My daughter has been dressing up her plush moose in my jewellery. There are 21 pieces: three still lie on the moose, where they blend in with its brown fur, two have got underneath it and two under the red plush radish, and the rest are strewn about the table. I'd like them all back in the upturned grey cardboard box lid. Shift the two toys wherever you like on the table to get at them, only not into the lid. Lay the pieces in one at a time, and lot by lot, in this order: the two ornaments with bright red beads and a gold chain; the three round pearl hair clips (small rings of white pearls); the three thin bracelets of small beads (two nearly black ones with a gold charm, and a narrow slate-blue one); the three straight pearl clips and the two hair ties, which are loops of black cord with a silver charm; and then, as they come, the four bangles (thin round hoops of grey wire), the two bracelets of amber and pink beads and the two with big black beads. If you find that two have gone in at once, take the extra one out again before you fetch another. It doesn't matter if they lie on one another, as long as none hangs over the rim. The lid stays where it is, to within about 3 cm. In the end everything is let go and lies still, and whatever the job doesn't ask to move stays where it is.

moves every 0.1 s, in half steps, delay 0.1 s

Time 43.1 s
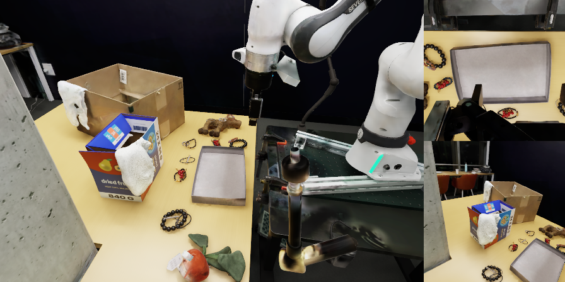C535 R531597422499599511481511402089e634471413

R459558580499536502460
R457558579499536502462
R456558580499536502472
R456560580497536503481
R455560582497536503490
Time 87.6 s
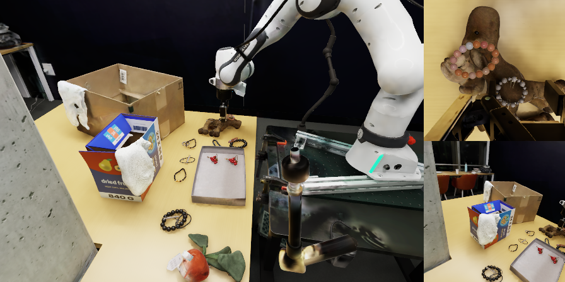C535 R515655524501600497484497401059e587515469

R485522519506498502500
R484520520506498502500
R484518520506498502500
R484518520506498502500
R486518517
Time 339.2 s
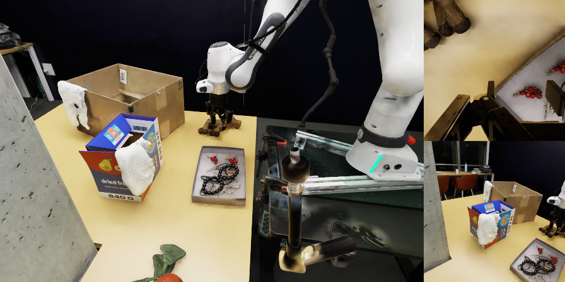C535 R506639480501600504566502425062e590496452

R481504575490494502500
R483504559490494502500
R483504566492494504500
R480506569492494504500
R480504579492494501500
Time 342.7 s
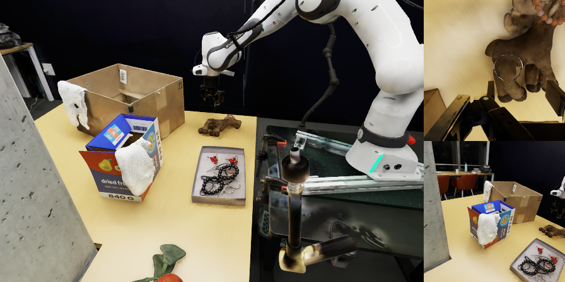C535 R499640529500600500572499430062e587519471

hold
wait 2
R498518506500514500500
R494536508500526500500
R491556511500540500500
R490570512503548500500
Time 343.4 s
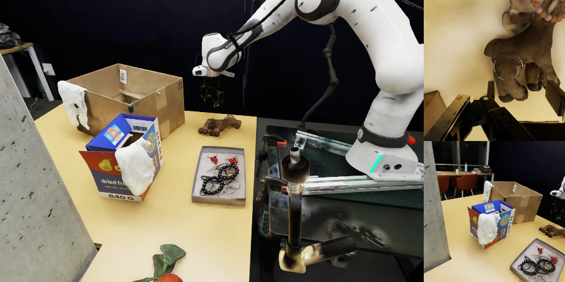C535 R499642529500600498567499426062e586520472

R488572511506538499500
R484568510507528501500
R482548509507516501500
R484538510507512501500
R487530513507508501500
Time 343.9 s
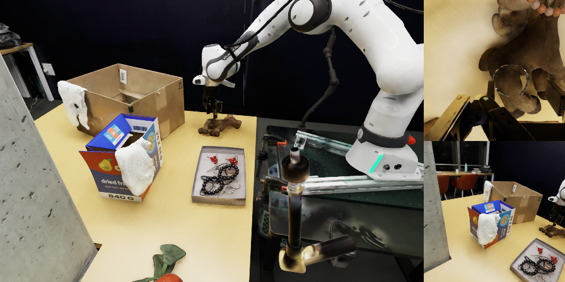C535 R499653529501600497554497416062e584528473

R487522513506506502500
R488522511506504502500
R490522510507504503500
R490520510509504502500
R491518508507504501500
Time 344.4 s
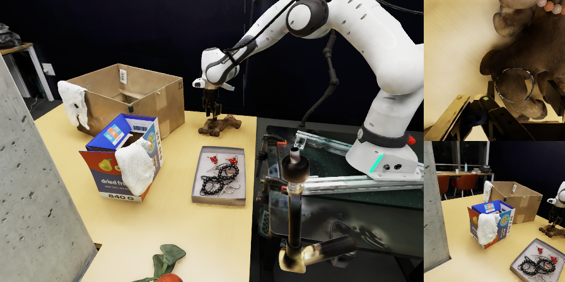C535 R498657529501600496552497415062e583531474

R491518508507504501500
R491516508507504501500
R494514508507504501500
R494512508507504501500
R495510506507504501500
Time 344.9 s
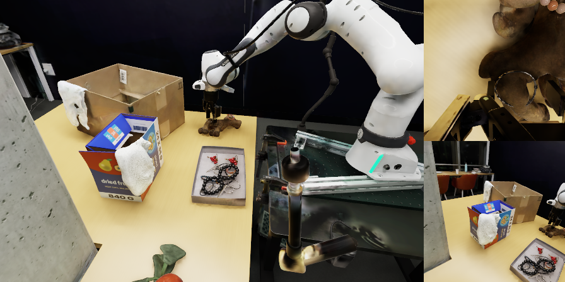C535 R498660529501600496552496415062e582533474

R495510506509504502500
R495508506509504502500
R495508506507504501500
R496506505507502501500
R496504505507502501500
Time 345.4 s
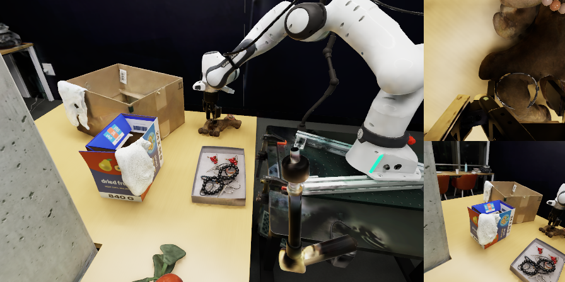C535 R498661529500600496552497415062e582533474

R495504506507502501500
R495504506507502501500
R496504502507504501500
R497502500
hold
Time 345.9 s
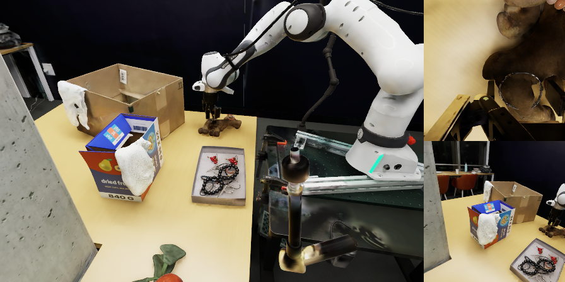C535 R497661530500600499552499414062e581533473

R504500498
R506498499
R506498499
R504496498
R504496498
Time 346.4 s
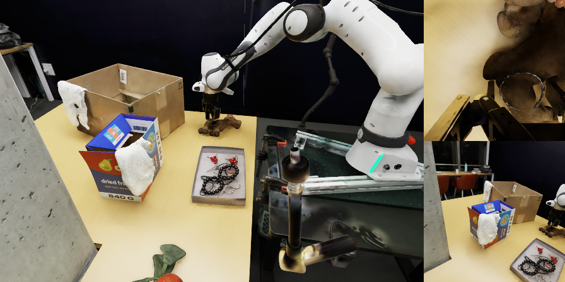C535 R497662530500600500551500414062e581533473

R504494498
R503494500
R503494500
R503494500
R503496500
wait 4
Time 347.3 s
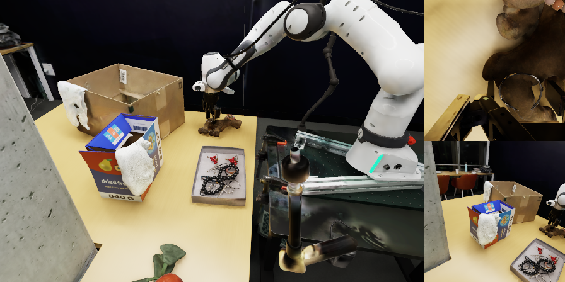C535 R498661530500600500551500414062e581533473

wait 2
R498500499498498499460
R498500499498498499460
R500500500498498499460
R500502500498498499460
R500502500498498499460
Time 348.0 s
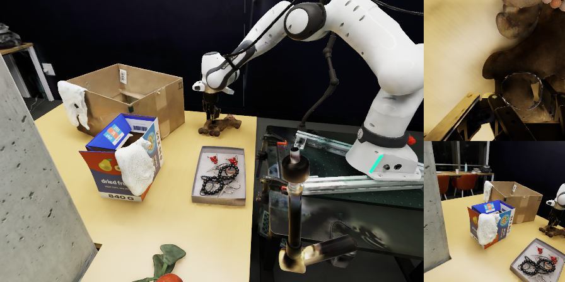C535 R498661530500600500551500414047e581533473

R500502500498498499460
R502502501500498500460
hold
hold
hold
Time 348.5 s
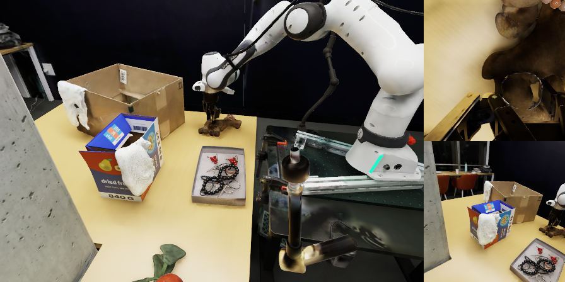C535 R498661530500600500551500414047e581532473

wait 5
R499488502
R499476502
R499448502
R500424500
R503410497
R506408492
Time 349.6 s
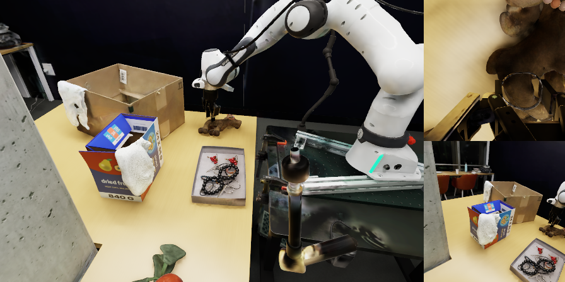C535 R497656531499600500551501414047e582530473

R510434488
R513462484
R513484484
R513496484
R509496489
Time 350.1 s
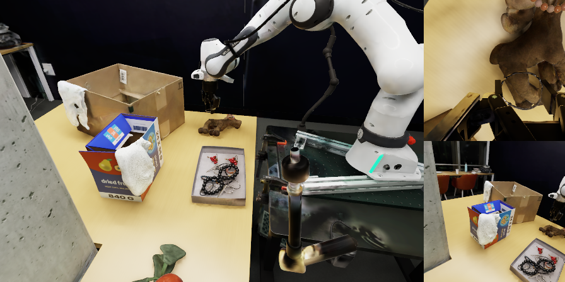C535 R497647531500600501552501414047e583524471

R505492494
R498492499
R497492500
R494496501
R496500502
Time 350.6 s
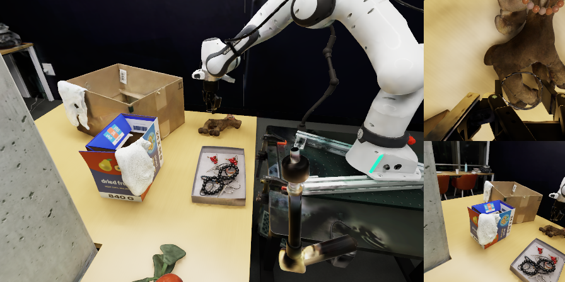C535 R498646530500600500551500414047e584522471

R497504500
R497504500
R496504502
R496504502
R496502502
R496502502
R496502502
R496502502
R497504503
R497504503
R499504502
R499504502
R499504502
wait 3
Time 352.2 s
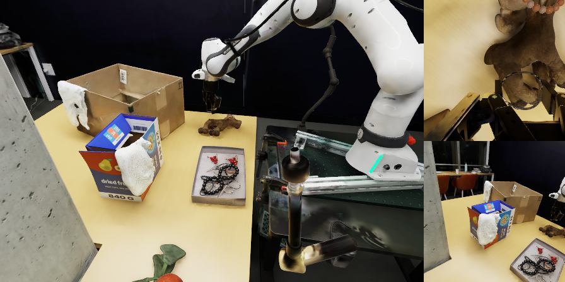C535 R498646530500600500551500414047e584522471

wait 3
R501500486
R504502467
R509504438
R516504410
R521496407
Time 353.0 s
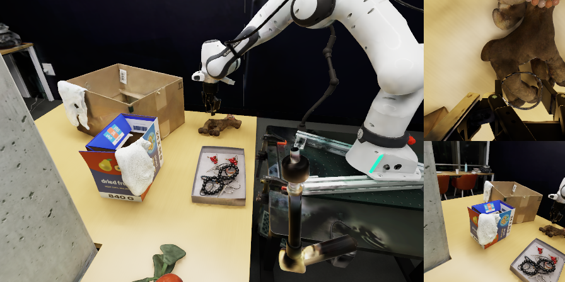C535 R497648526499600500552500415047e584522470

R528488399501514496490
R535484397501524496490
R537484394501530496490
R541484392503534497490
R544486391503536497490
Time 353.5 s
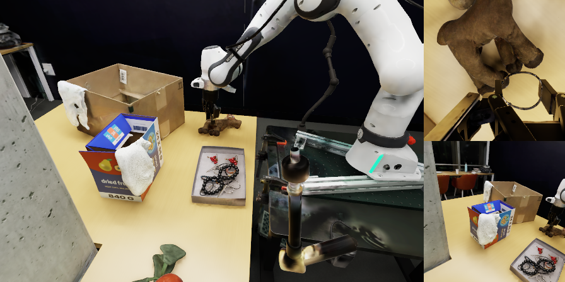C535 R497650510499600499545499411047e583516465

R544486391503536497490
R544484391503538497490
R544484391503538497490
R543484393503538497490
R543484393503536497490
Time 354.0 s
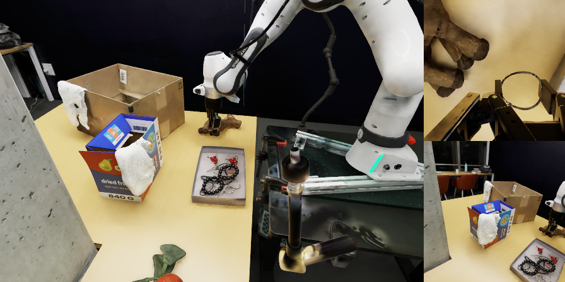C535 R500652491499600499526499403047e582508457

R541486395503536497490
R541486395503536497490
R541486395503536497490
R540486396503538497490
R540486396503538497490
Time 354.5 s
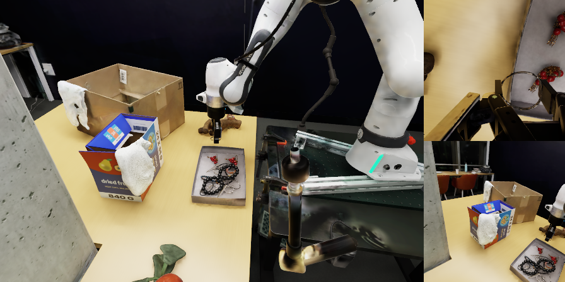C535 R504653472499600499505499400047e580503448

R539486398501536498490
R539486398501536498490
R539486398501536498490
R539488398503536497490
R539490398503536497490
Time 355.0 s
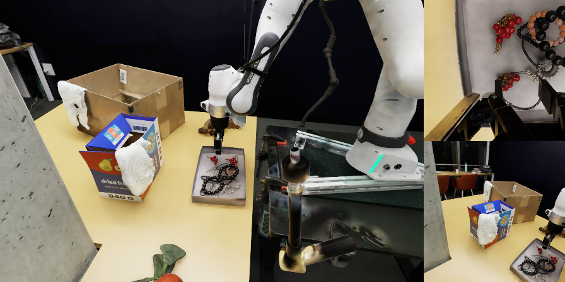C535 R507654454500600499484499401047e579500439

R536492398501536498490
R536498398501534498490
R536502401501530498490
R537506406503526500490
R532500435503518500490
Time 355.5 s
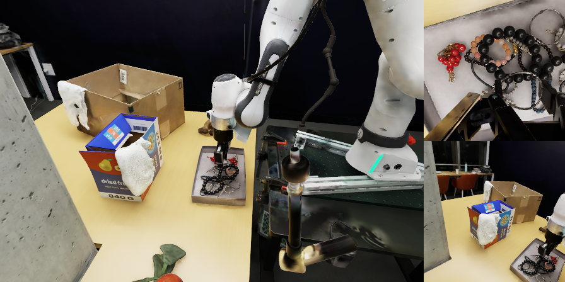C535 R510656435500600499466499406047e577499429

R530504444501512498490
R526508452501508498490
R524512455501506498490
R520512462
R520516465
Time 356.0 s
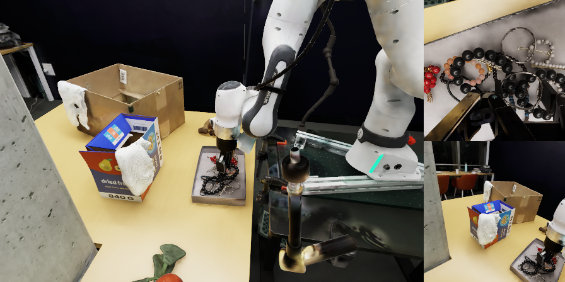C535 R512658425499600499462499408047e576499423

R518516471
R519516474
R516514477
R515514479
R515514479
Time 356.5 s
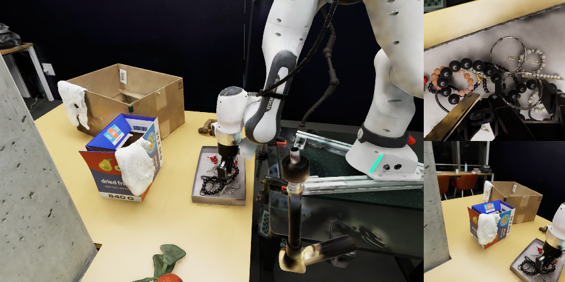C535 R513661421499600499461499408047e574500421

R515512481
R514512483
R513512484
R511508486501504498515
R510506488501504498515
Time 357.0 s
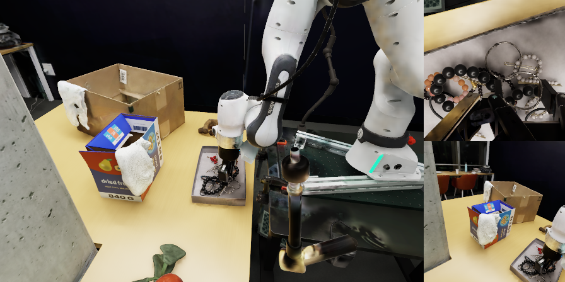C535 R514663419499600499461499408047e573502420

R510504490501504498515
R509502492501504498509
R509502492
R509502492
R509502492
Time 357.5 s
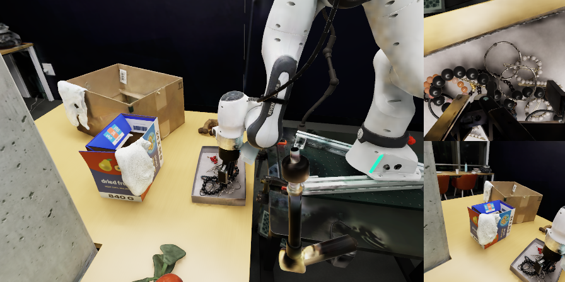C535 R514663419499600500461499408062e573502419

R508500493
R507500498
R506498499
R503498503
R502496501
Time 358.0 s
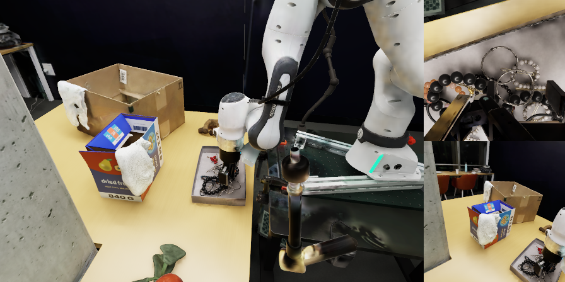C535 R515664418500600500460500409062e573502418

hold
hold
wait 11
R501486514
R503470528
R505440558498508499500
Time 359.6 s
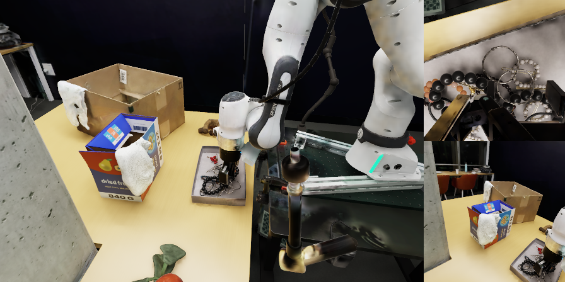C535 R515663418499600500459500409062e574501419

R509414584500516497500
R513400611500526497500
R516396623500532497500
R519414616498532499500
R520436603497530497500
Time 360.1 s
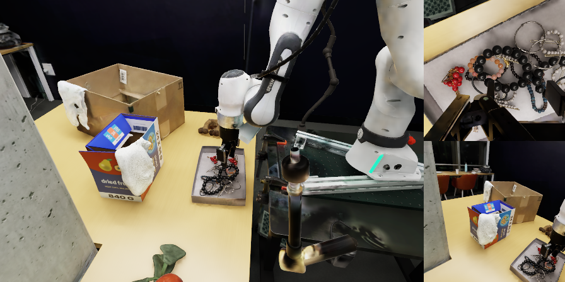C535 R514650432499600501449501414062e582493424

R518454592497526497500
R513474564497518497500
R510484567497518497500
R508490573497520497500
R508490589497522497500
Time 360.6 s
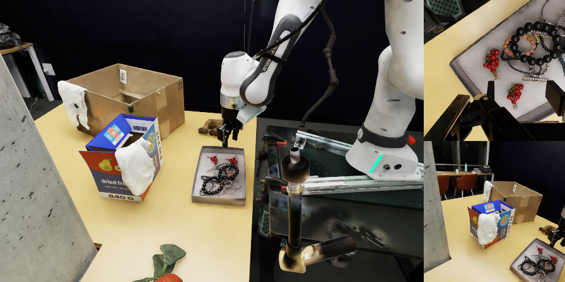C535 R517641451500600501434501425062e589488429

R501492575498518499500
R497494580497518500500
R496498582497518500500
R497500593496522499500
R494504577497516497500
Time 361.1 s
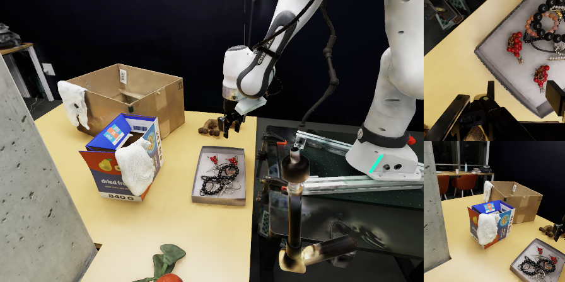C535 R520639465499600501424500434062e591487433

R493508582497518497500
R492512586497518497500
R492516596497522497500
R492518581497518497500
R491520585497518497500
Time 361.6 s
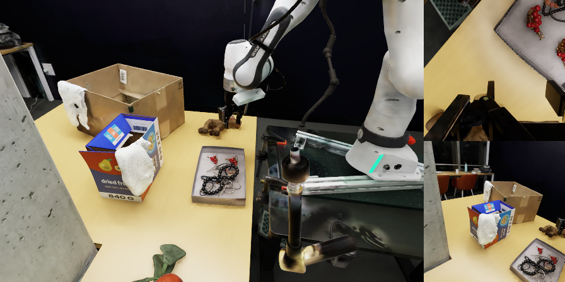C535 R521637479500600501417500445062e591488437

R490520589496520499500
R491520601497524500500
R490520582498518499500
R492520586497518497500
R491520588497520497500
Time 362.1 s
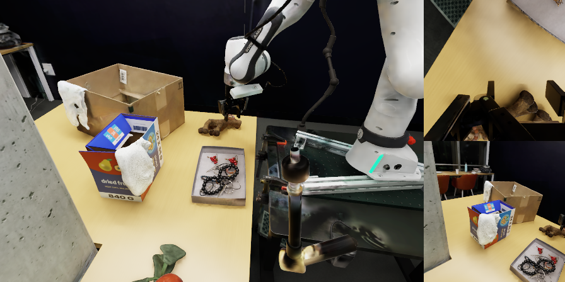C535 R522637494499600501410500456062e590491442

R489518599496524499500
R491520585498520499500
R491522588498522499500
R491522591497524497500
R492522599496526499500
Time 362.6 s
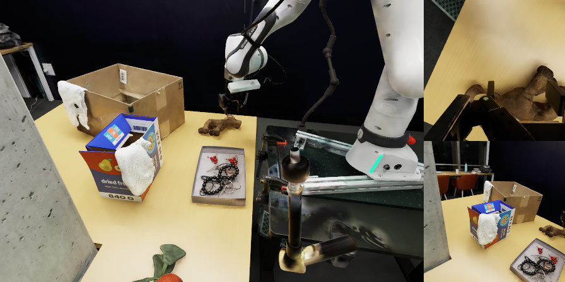C535 R523637507500600501406500465062e589494446

R491522585496522499500
R492522583498516499500
R491524578498512499500
R489524574497510497500
R490522566496508499500
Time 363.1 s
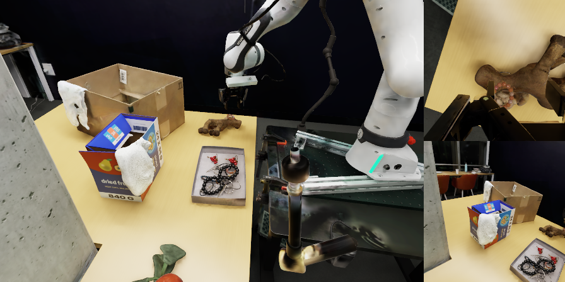C535 R524637522500600501403500476062e587499452

R489522561496506499500
R489522548
R490522541
R491524534
R492522532
